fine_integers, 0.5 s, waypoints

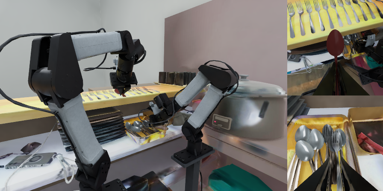R 288 -203 52, 78 -1 -63, -1 -100 0, 25. L 197 32 285, 62 -16 -77, -24 -97 0, 7. Camera -401 311 400, 82 -54 -20, -55 -83 0
28770,-20291,5197,28295,-146,13517,2515,19691,3230,28461,28553,-3541,10332,653

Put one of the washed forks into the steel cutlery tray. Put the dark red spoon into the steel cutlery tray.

24045,-21403,11514,28702,-75,12664,2478,19646,2867,27645,28555,-3538,10340,0
